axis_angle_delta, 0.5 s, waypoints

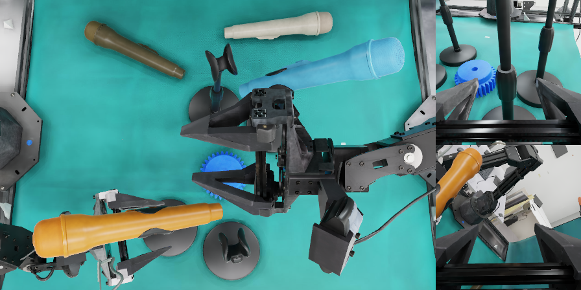R -91 29 385, 0 99 -11, 54 9 84, 69. L -168 106 124, 21 -97 -14, -98 -22 1, 69. Camera -161 5 798, 20 1 -98, 1 -100 -1

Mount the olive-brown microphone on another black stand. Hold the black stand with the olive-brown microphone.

right position: 0.0 0.0 0.0; rotation: -0.36 0.90 -0.26 0.1; gripper: 7.0
left position: -0.8 4.7 0.1; rotation: 0.10 0.70 0.71 0.3; gripper: 7.0
